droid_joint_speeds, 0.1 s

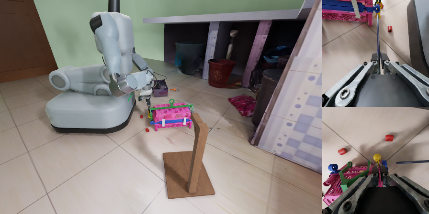R joints -40 57 -52 109 -70 20 -78, 203 -51 102, 6 3 -100, -16 99 2, 5. L joints 84 -34 0 -95 -6 -4 41, 175 171 89, 4 -68 -73, -98 -16 9, 8. Camera 328 -1060 712, -2 87 -49, 100 3 0

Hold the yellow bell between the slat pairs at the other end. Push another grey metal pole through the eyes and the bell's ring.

[0.21, 0.01, -0.19, -0.04, 0.09, -0.11, 0.06, 1.00, -0.01, -0.03, 0.02, -0.03, 0.03, 0.07, -0.01, 1.00]
